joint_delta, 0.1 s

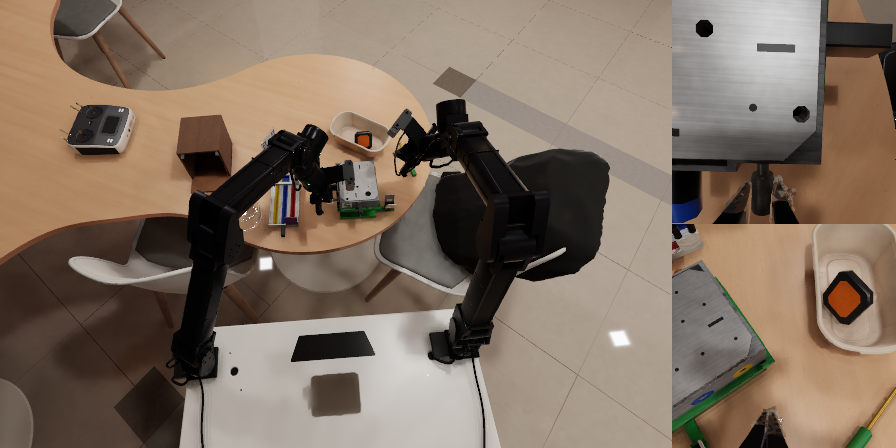R joints 1 104 86 -37 -33 -40, 458 -202 157, 44 55 -71, 78 -62 0, 0. L joints -35 131 116 -62 18 55, 385 -18 81, -1 -38 -92, -100 2 0, 11. Camera -139 -7 927, 47 -2 -88, -7 -100 -1

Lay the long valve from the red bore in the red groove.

L517477464504499519489
